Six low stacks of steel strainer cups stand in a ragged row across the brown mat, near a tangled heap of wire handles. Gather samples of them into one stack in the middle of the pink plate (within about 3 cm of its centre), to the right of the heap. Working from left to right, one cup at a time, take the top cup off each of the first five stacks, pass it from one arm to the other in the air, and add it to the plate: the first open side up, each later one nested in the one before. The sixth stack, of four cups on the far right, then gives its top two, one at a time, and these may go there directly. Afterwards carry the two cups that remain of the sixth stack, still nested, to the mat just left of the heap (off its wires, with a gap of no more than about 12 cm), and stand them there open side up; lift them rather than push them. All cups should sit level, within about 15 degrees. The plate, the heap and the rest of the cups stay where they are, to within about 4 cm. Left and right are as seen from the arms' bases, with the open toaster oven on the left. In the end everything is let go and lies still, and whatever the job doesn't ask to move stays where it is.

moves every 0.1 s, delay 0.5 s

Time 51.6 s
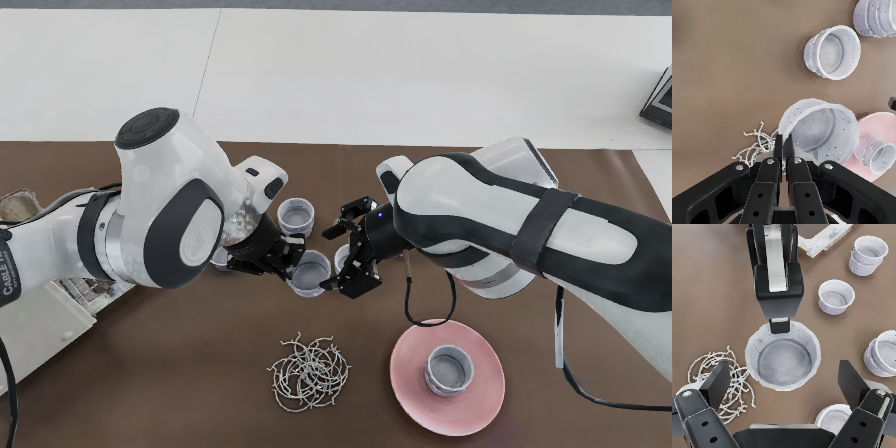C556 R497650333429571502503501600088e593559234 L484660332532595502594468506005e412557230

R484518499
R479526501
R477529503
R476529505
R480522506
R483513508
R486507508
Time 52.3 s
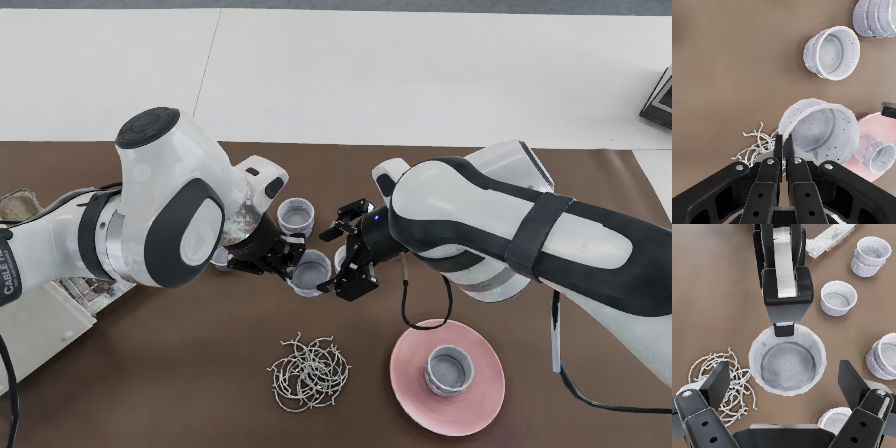C556 R495651332430571502503500600088e593559235 L484660333532595502594467506005e412557230

R487505507500501503500
R488504506
R488505506
R489505506500500502460
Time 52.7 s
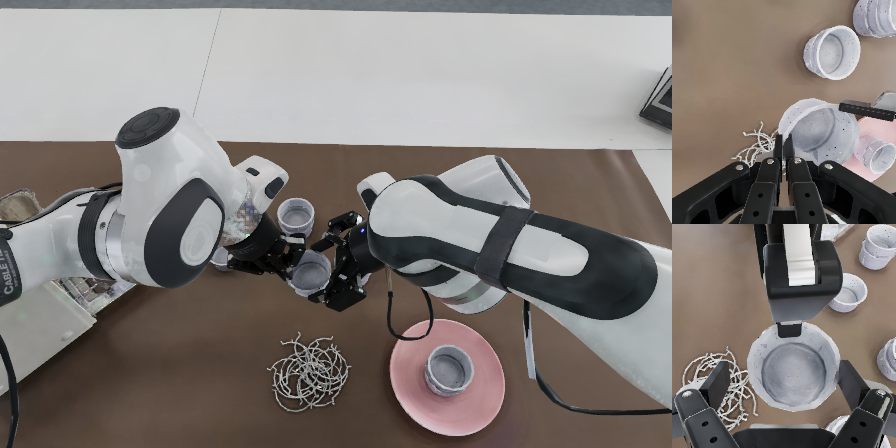C556 R492658331431573502503501600088e591561238 L484660332532595502594468506005e412557230

R493505505500500502460
R497503505500500501460
R499502501500499501460
R501501499500499500460 L503498499
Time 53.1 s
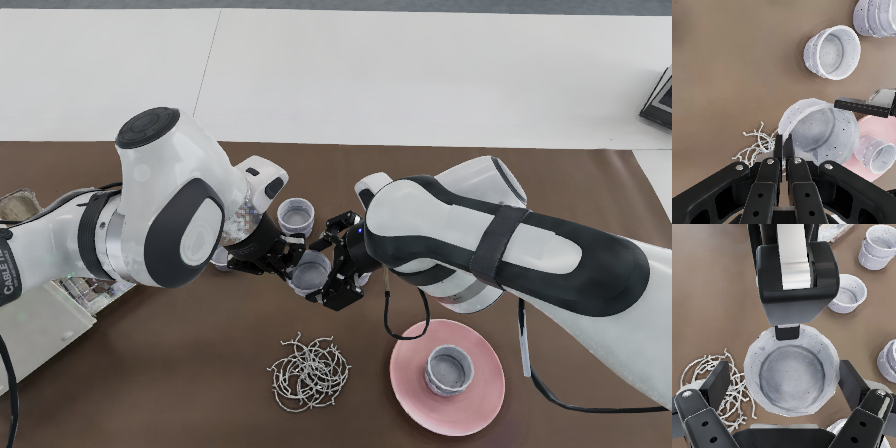C556 R491658331431572502503501600088e590561238 L484660332532595502594468506005e412557230

R501501499500499500460 L503498499
R501501499 L503498498
R501501499 L503498498
R501501499 L503498498
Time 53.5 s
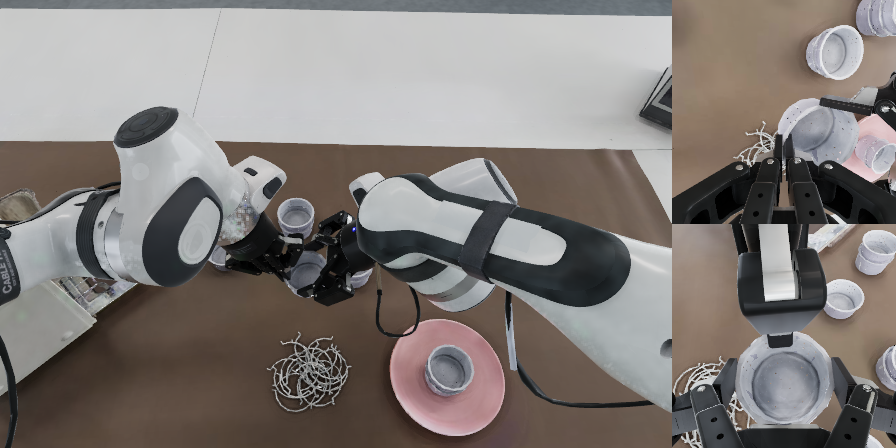C556 R489659333429571502504501600077e589562240 L483660332532595501594468506005e412557230

R501501499 L503498499
R501501499 L503498499501500499528
L503498499501500499528
L503498499501500499528
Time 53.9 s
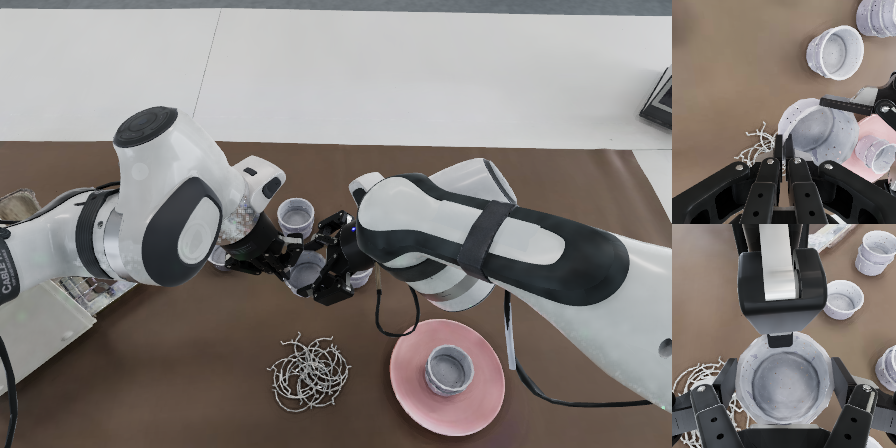C556 R489659333429571502504500600077e588562240 L483660333532595501594468506005e412557230

L499500500500499500515
R500497499 L494502502
R500496500 L493503502
R500496499 L493503502
R501497499 L494503502
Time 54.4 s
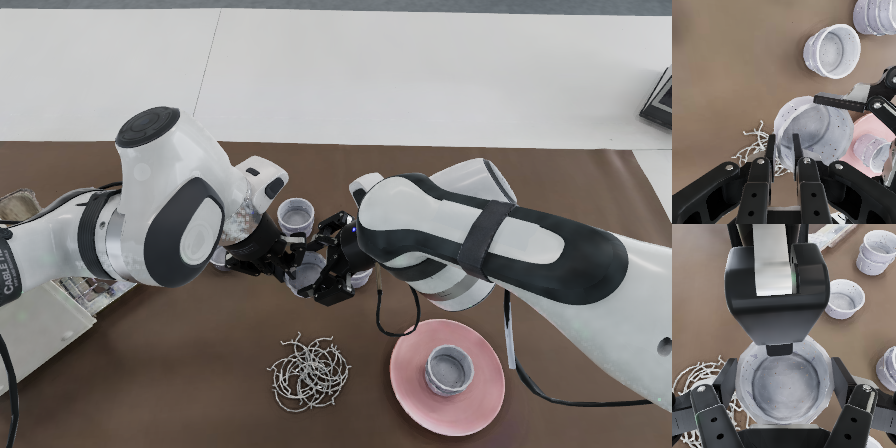C556 R489660333429571502503500600077e588562241 L485659332533594501594467505024e412557230

R501498498 L495503500
R501498498 L497503499
R501498498 L499502498
R501498498 L500502498
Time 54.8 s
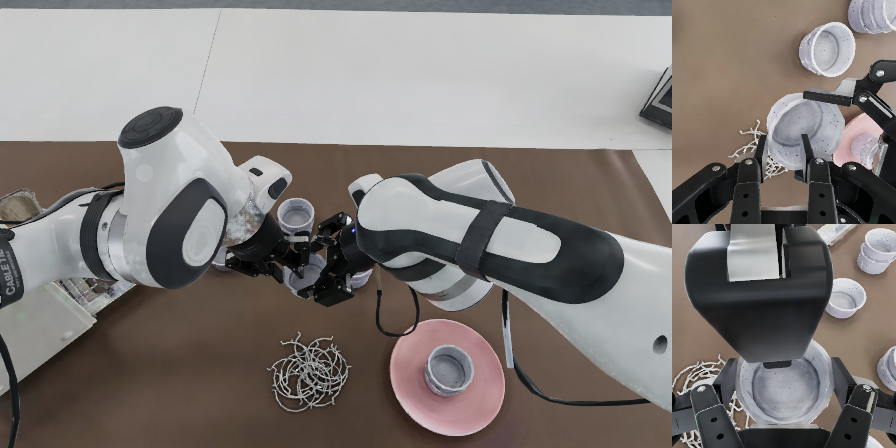C556 R489660333430571502503500600077e588563241 L485659332533594502594467505032e412557230

R501498498 L498495500
R501498498 L496489500
R502498498 L493478502
R502498499 L490468502
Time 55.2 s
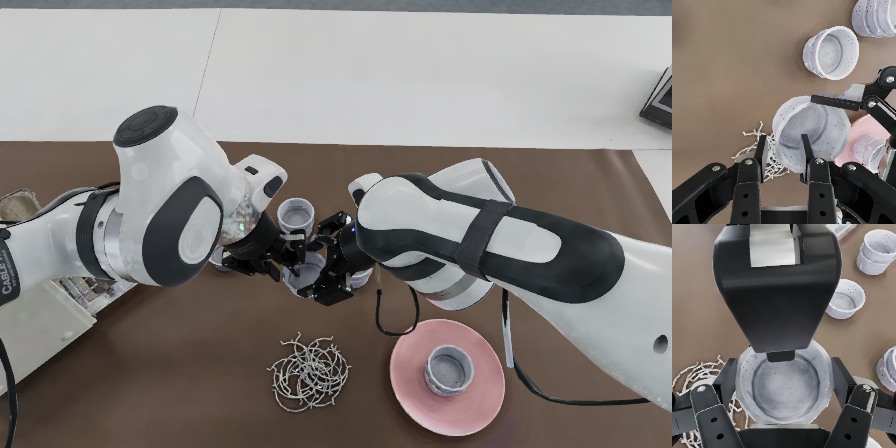C556 R489660333429571502503500600077e588563241 L484659332533594502594467506032e412557230

R511499494 L488460503
R520500489 L487457503499502500500
R533502482499500501490 L493467509
R543503477 L499479514
R548503474499500501490 L504489517499503501500
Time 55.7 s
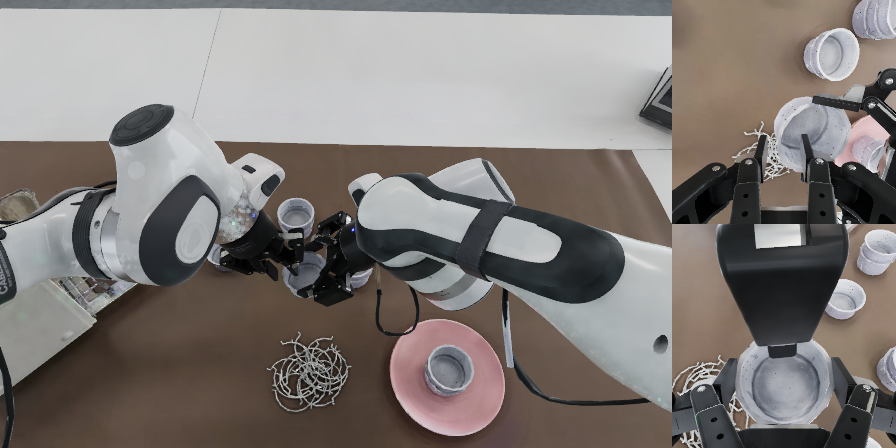C556 R488660333429571502503500600077e588562241 L483658333533594502594467507032e412557229

R550503473 L510504520498503502500
R550503471 L515515523498503502500
R551503471500500501490 L519524526498503502500
R538503477 L517521522498503502500
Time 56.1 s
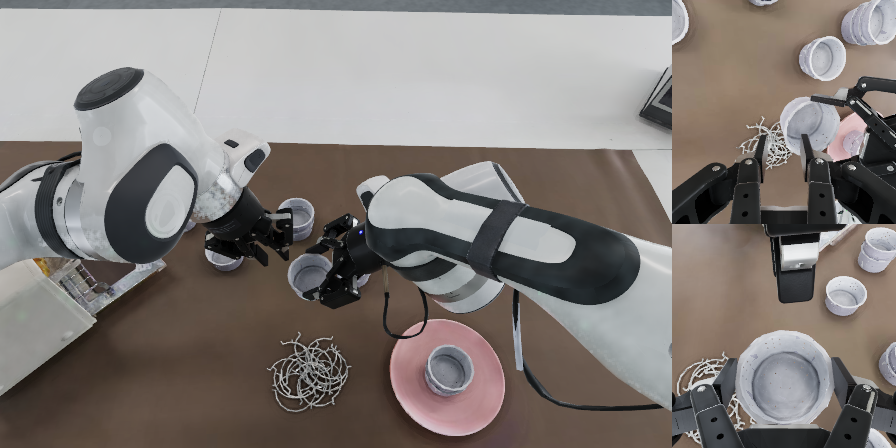C556 R492660331429570501503501600077e590561239 L480647334534594503594466507032e410556226

R539503477 L519522524500503502500
R540503477500500501490 L520522526501503502500
R544504474 L522524527501503503500
R536503480 L518519523501503503500
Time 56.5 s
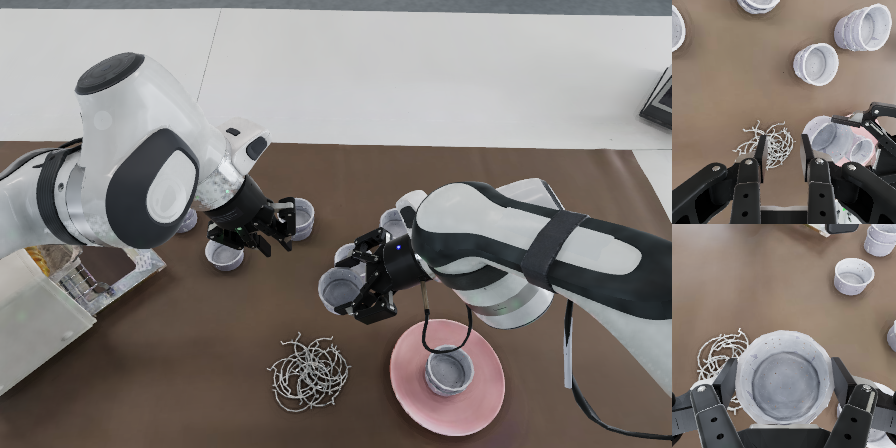C556 R505660325428569501504503600077e595558231 L482647337535594502593465507032e411557229

R538502479 L519522524501503503500
R539502477501500501490 L519524525501502503500
R544503474 L521527526501502503500
R536502479 L518522523501502503500
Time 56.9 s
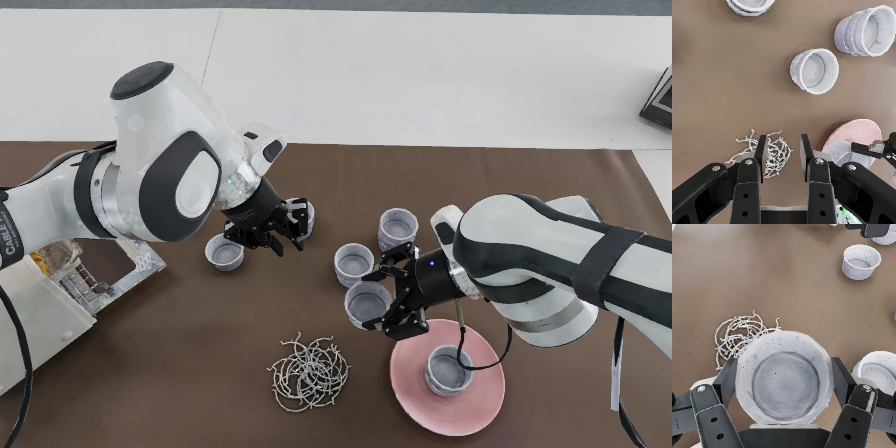C556 R515661319427568500504504600077e599556224 L486653341535593500593465507032e413559236

R538502478500500501490 L518524522501502503500
R540502477 L518526521501502503500
R546504475 L519529521502502503500
R539504479 L516524518502502503500
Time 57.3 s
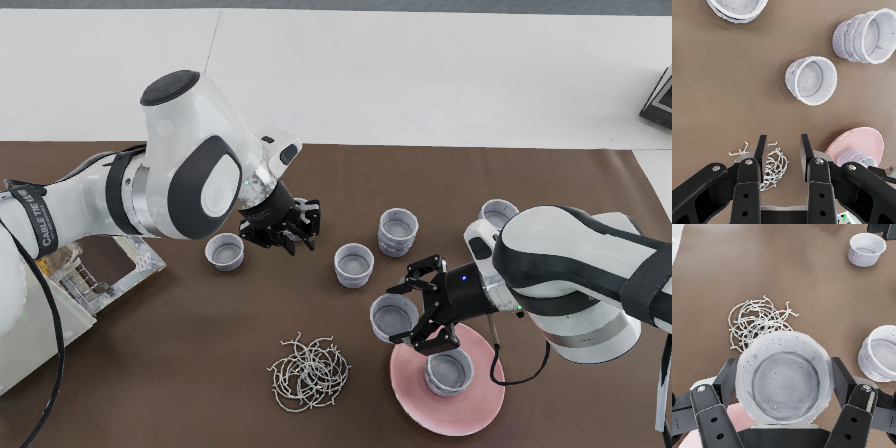C556 R525662314426567500504505600077e603555218 L490658345535594500593465506032e415562242

R535512480501498498490 L515524516502502502500
R529518482501498498490 L513521515501501502500
R526523484500497497490 L512519514501501502500
R524522486500498497490 L511518513501502503500
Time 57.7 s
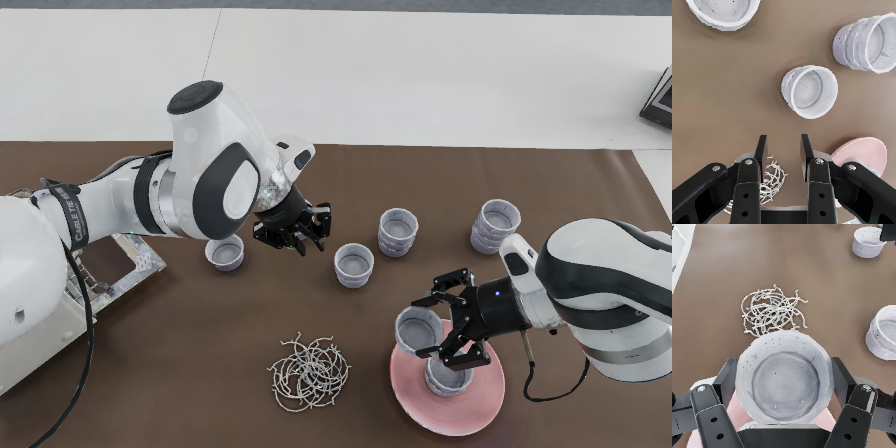C556 R535662309424565500504506600077e606554212 L494665348535594499593465506032e418565248

R521519489500498497490 L511516512502502503500
R517514492500498497490 L509512512502502503500
R513514495501498497490 L508511511502501502500
R511514497501498497490 L507509511502501502500
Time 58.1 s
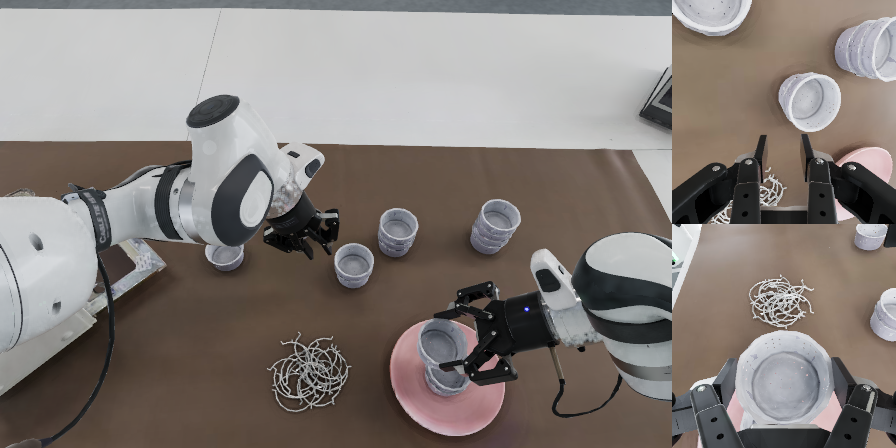C556 R543665304423563500505506600077e609554208 L497671350535594499593465506032e420567252

R510516498500498497490 L507510510502501502500
R509518499 L507510509501502502500
R509519500 L508511509501502503500
R508521501 L508511509501502503500
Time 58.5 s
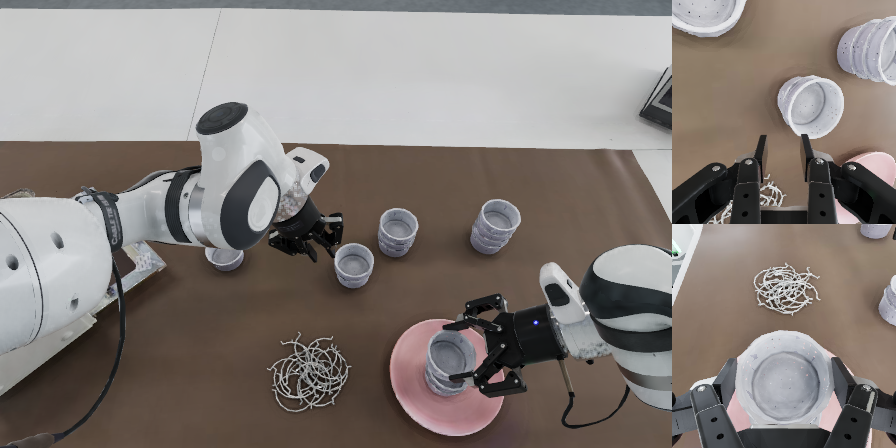C556 R546669302423563500504506600077e609554208 L499674350535594499594465505032e421569254

R508519502 L507510510502502502500
R507516504 L506508510502501502500
R507514504 L505507510502501502500
R506512505 L505506509501501502500
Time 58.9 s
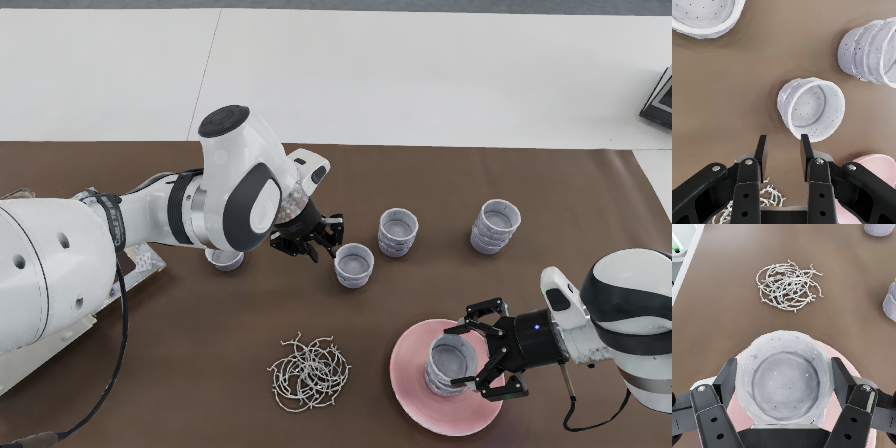C556 R547670300423563499503506600077e609554208 L499675350535594499593465505032e421569255

R506511505 L505506509501501502500
R506511505 L505506509501502502500
R506510505 L505505508
R504508504 L505504507
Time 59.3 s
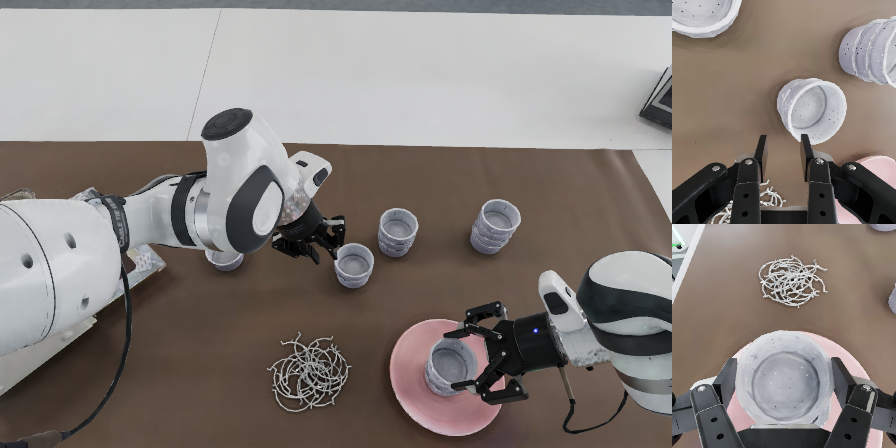C556 R547672300423564498502506600077e609554209 L500677350535594499593465505032e421570255

R501504504 L503502504
R499501503
R498499502
R498498501 L498498498
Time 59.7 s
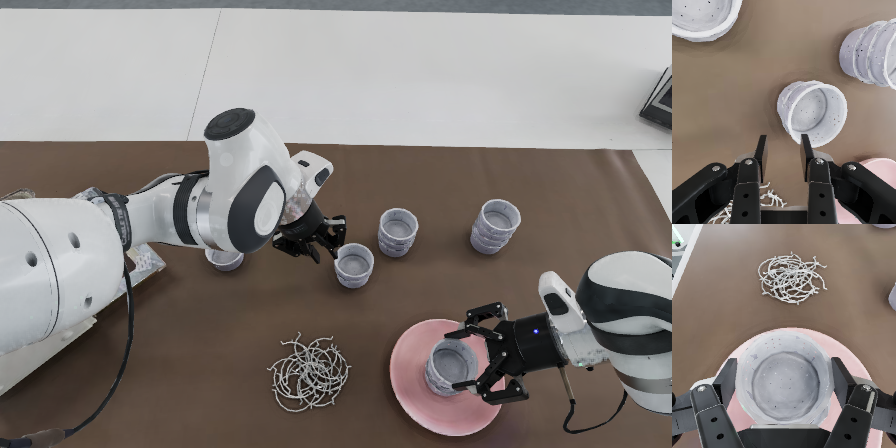C556 R548673300423564498503506600077e609554210 L500677351534594499594466504032e422571256

R499499500 L498498497
L498498497
L498498497
L498498497
